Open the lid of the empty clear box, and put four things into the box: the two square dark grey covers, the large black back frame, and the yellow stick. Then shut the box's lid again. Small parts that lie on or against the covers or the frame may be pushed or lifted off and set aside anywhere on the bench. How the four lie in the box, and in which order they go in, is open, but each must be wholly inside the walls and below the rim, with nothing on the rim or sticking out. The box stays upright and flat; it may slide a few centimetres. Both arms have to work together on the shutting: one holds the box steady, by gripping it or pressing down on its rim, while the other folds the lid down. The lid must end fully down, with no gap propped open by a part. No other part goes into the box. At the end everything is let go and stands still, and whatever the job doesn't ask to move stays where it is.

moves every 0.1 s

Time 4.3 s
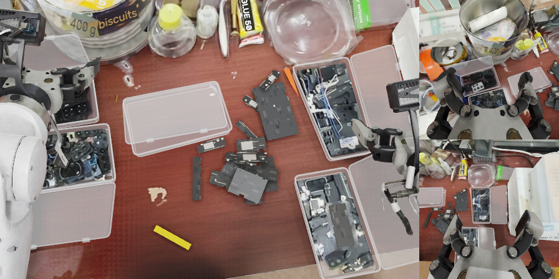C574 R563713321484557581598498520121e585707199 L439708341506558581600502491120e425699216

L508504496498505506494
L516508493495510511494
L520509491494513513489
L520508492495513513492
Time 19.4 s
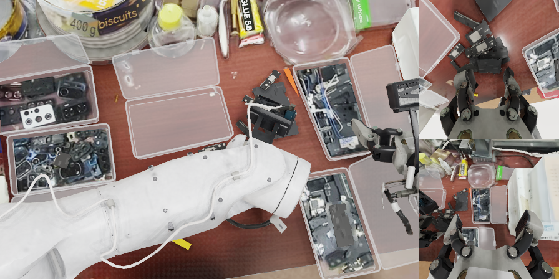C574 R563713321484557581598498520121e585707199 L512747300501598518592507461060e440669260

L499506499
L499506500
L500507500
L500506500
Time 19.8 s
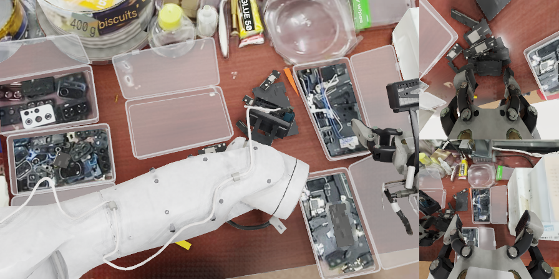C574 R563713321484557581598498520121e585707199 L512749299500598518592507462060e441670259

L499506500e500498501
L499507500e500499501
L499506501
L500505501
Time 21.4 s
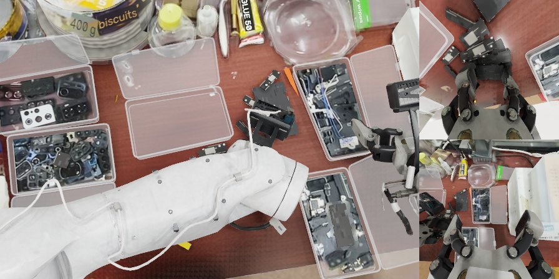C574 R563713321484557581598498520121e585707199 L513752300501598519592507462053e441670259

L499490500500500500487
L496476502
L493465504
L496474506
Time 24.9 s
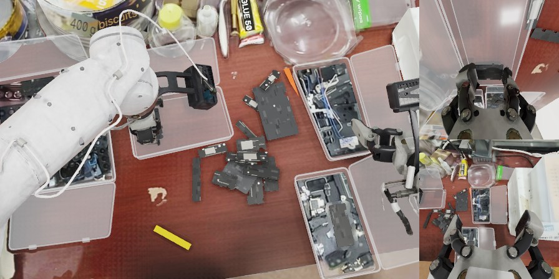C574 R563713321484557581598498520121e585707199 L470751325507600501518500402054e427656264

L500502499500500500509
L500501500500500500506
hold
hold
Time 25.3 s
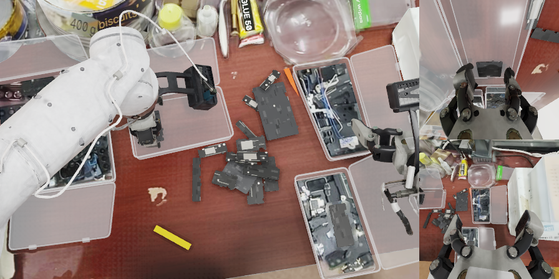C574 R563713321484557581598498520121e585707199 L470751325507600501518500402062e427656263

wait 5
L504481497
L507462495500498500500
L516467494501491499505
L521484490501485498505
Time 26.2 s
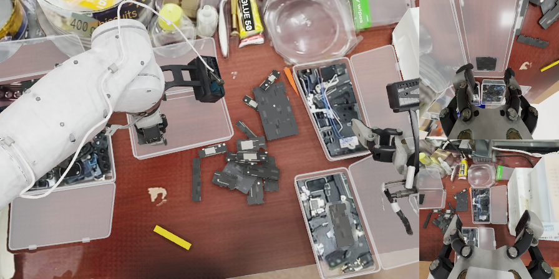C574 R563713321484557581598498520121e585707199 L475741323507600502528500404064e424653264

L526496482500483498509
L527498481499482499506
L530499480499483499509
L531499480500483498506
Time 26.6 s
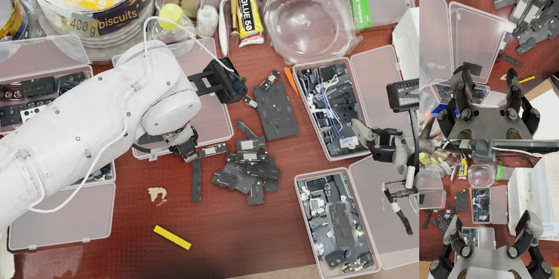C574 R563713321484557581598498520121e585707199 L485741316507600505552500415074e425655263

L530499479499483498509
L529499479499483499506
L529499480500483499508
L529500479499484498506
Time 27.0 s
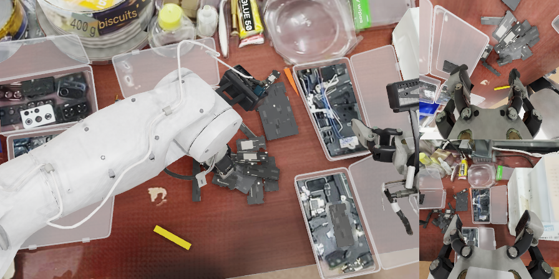C574 R563713321484557581598498520121e585707199 L497741309507600507573499431083e428658263

L518500486499491498500e507498503
L516500489499491499506e507496503
L514499492501488500505
L516499490500490499500
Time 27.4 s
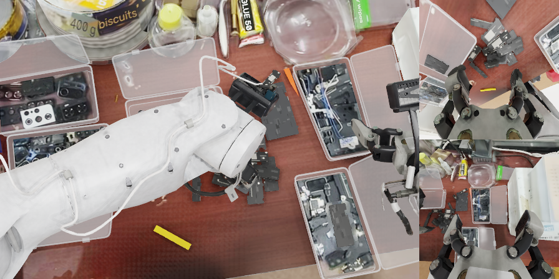C574 R563713321484557581598498520121e585707199 L503741305507599508582498442089e431658264

L511505491499494499500
L508508495500497500500
L505509496500498500500
L504507497500498500500
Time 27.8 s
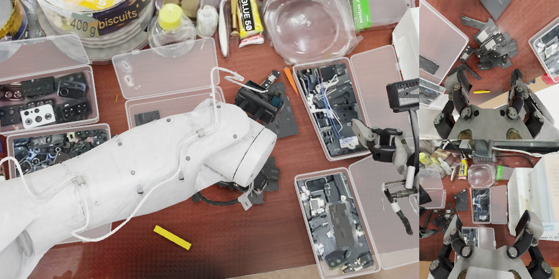C574 R563713321484557581598498520121e585707199 L507744302508599508585498448089e434660263

L503507497
L504506498500498500500
L503506498e504499501
L503506498500498500500e503498501
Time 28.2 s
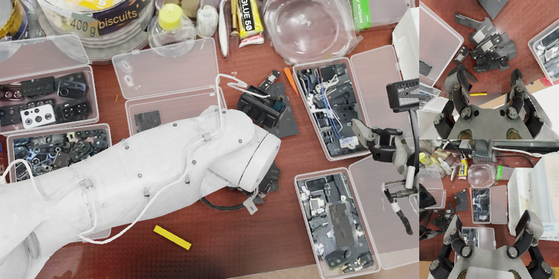C574 R563713321484557581598498520121e585707199 L508746301508599508586497450089e435661263

L500503499
L500500500
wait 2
L500502500
L500505501
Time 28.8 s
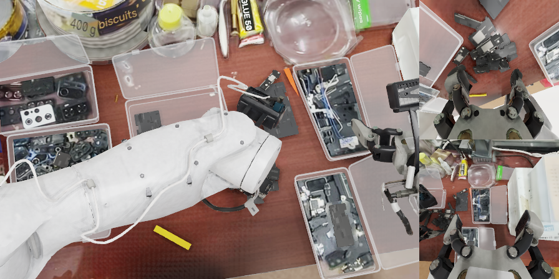C574 R563713321484557581598498520121e585707199 L508747302507599508587498450089e436661263

L500506501499500500500
L500507500
L500507499
L500507499
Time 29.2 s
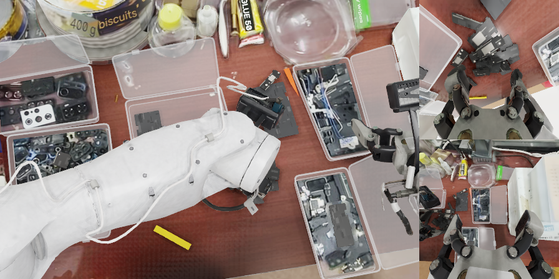C574 R563713321484557581598498520121e585707199 L508750302507599508587497450089e437662263

L500507499
L500507499
L500506499
L500505500
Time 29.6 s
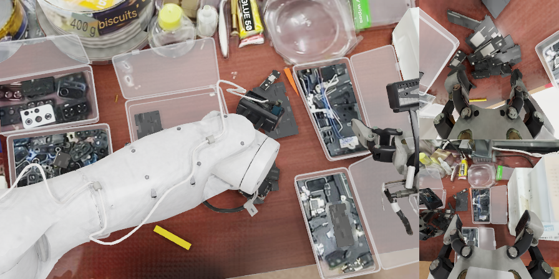C574 R563713321484557581598498520121e585707199 L508752301507599507587497450089e437664263

L500505500
L499506500
L500506500
L500506500
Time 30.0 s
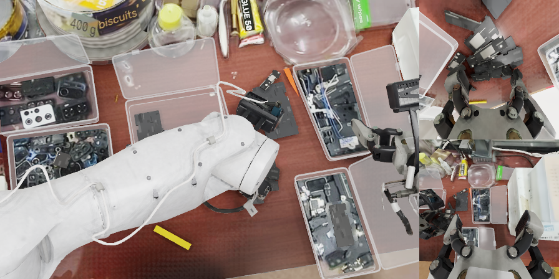C574 R563713321484557581598498520121e585707199 L508754302508599508587497450090e438664262

L500500500
L500500500
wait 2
L500499500500500500494
L500498500500500500494
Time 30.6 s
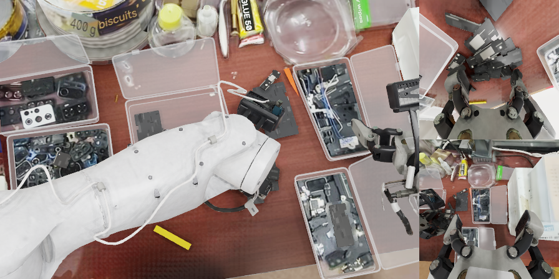C574 R563713321484557581598498520121e585707199 L509754302507599508587497450088e438664262

L500497500500500500471
L499497499500500500474
L499498499500500500463
L500500499499500500476
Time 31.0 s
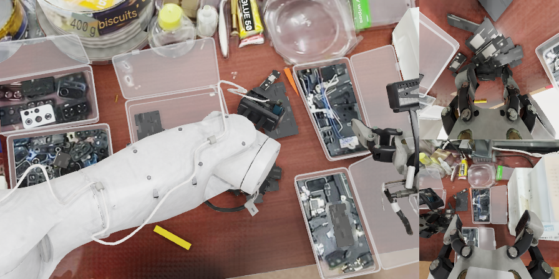C574 R563713321484557581598498520121e585707199 L509753302508599508587497450053e437664262

L499497498499500500486
L498494497500500500488
L495492496504500498488
L493491496508500495488
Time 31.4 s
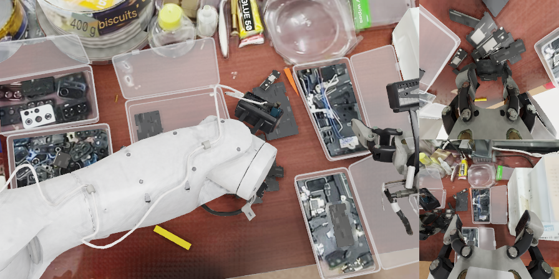C574 R563713321484557581598498520121e585707199 L507751301509599512587498450052e434664262

L491492494511499493490
L491493492511500493490
L495496493506501496490
L495494496507500495490
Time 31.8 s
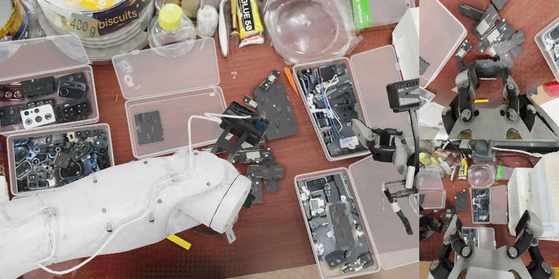C574 R563713321484557581598498520121e585707199 L504748300517595525587498450052e422665257

L494490500512499493490
L492489500513499492490
L494488500513500491490e473512478
L496493500507500495490e484510484
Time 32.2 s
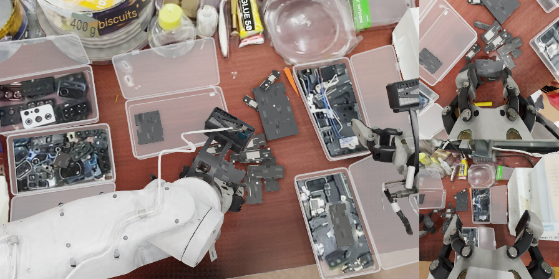C574 R563713321484557581598498520121e585707199 L502744301526587542587498451052e413668251

L499499497
L502498500
L501499500
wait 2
L492498507499507503490
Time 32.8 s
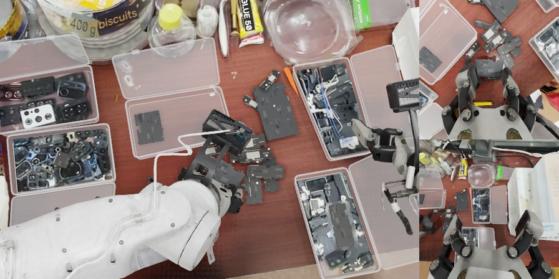C574 R563713321484557581598498520121e585707199 L502744300527587541586497448052e412668250

L484497513497513506490
L476496522497514507490
L476496521497515507490
L475496521497514508490
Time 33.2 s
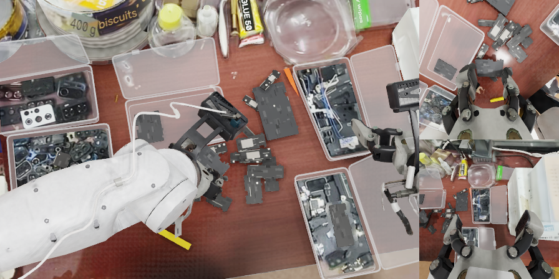C574 R563713321484557581598498520121e585707199 L494743306527592530572501430052e410660253

L476495521497514508490
L477495521497515507490
L477496521496515507490
L477496520496514507490
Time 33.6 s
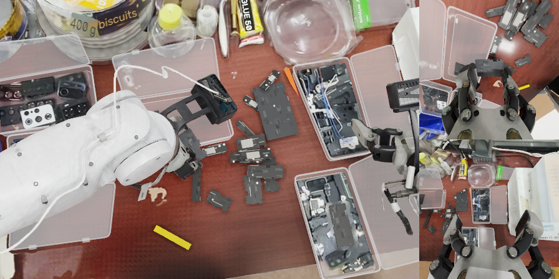C574 R563713321484557581598498520121e585707199 L485741313523596518553503415052e411655257

L478495521497514507490e509494507
L478496520497515507490e511495508
L479496521497514507490
L480498519497514508490
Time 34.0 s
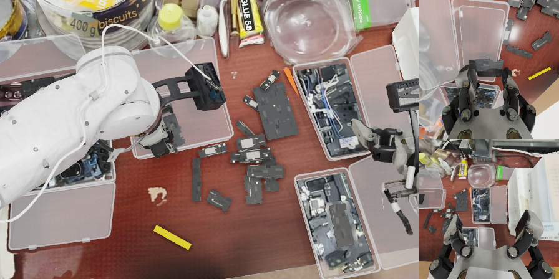C574 R563713321484557581598498520121e585707199 L477740319517598508532502405052e415652260

L481500517497515508490
L484507515498511505490
L487512513499505503490
L491512507499502502490
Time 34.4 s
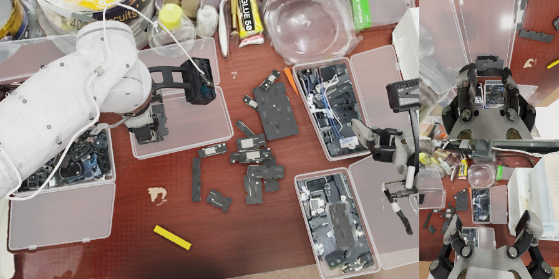C574 R563713321484557581598498520121e585707199 L471743324511599503519501402052e421651263

L496512502
L498512501
L499511500
L500509500
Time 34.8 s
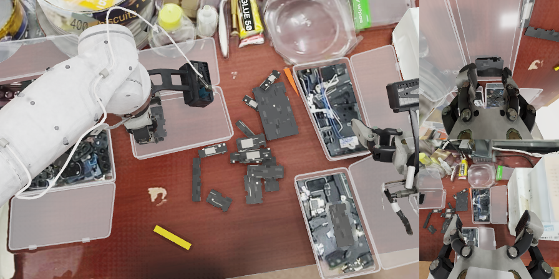C574 R563713321484557581598498520121e585707199 L470747325511599503518501402052e423653263

L500509500
L500509500
L499508499
L499507499
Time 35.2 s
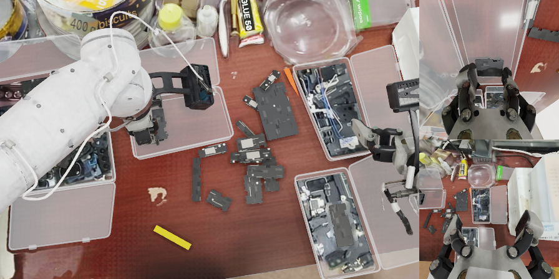C574 R563713321484557581598498520121e585707199 L470750325511599503518501402052e424655263

L499504500500500500514
L500502500500500500509
L500501500500500500506
hold
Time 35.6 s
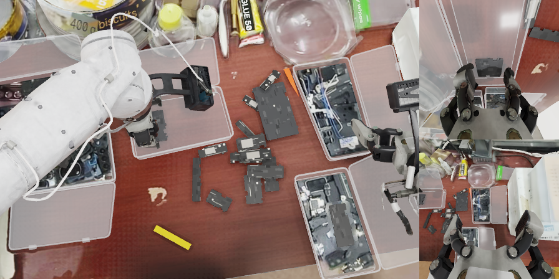C574 R563713321484557581598498520121e585707199 L470751325511599503518501402060e424655263

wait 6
R491507502494500499492 L501485497
R482513505489499498492 L501470495
R479510507490499499494 L502467497501501500500
R477512508488499499490 L505479485501508501494
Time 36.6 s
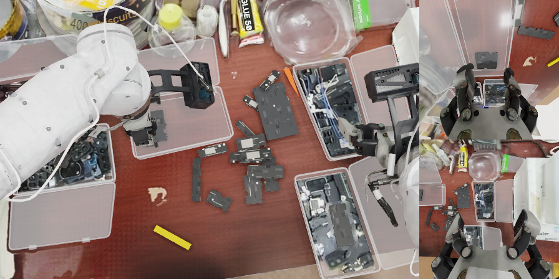C574 R557718322485569571598499521112e583707208 L471742322510599502516501401060e420651262

R473517508485499498491 L507489471500514502494
R481509507491499499494 L505495478500511502500
R482508507491499499490e499495527 L504497478500510502493
R479514506487499498491e498492534 L505497471501512502493
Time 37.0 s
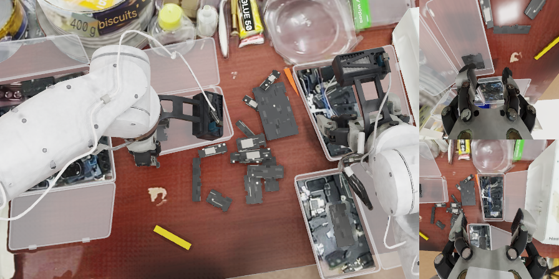C574 R549724324487580558598501522099e581705221 L473740312508600501499501400052e415649261

R481510507490498498494 L506498473500511501495
R481510507490499498491 L506498472500511502493
R478515507487499498491 L505498469501513503494
R490512508490498495494 L506498472500511502500
